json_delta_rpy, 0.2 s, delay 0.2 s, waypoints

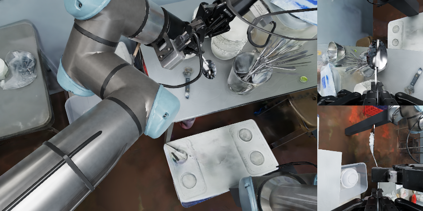R 470 -209 333, 0 71 -71, 0 71 71, 4. L 430 -208 336, 0 -71 -71, 0 71 -71, 5. Camera 148 -4 756, 37 -13 -92, -32 -95 0

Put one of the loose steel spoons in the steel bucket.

{"right": {"position": {"x": 0.1, "y": 0.3, "z": -0.1}, "rotation": {"roll": 0.4, "pitch": 0.4, "yaw": -0.2}, "grip": 0.00}, "left": {"position": {"x": 0.1, "y": 0.1, "z": -0.3}, "rotation": {"roll": -0.1, "pitch": 0.0, "yaw": 0.0}, "grip": 0.35}}
